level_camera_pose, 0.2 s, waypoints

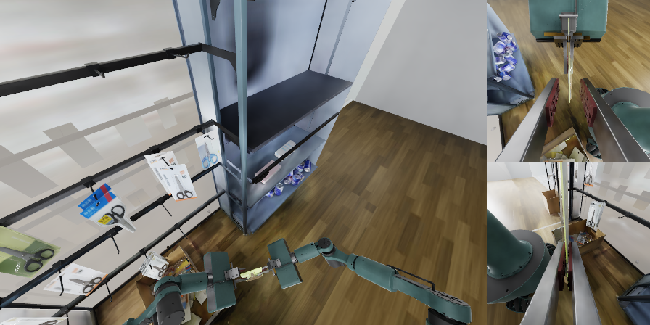R 64 793 132, -85 48 -23, -26 0 96, 2. L -7 722 112, 72 67 20, 25 2 -97, 21. Base. Camera 1383, 0 73 68, 100 0 0
R516698283415548477474500596002 L498681278572567520525502403021 B500500500

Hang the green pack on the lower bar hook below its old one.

R516698283415547477474500596000 L499680278572567520526501403022 B500500499
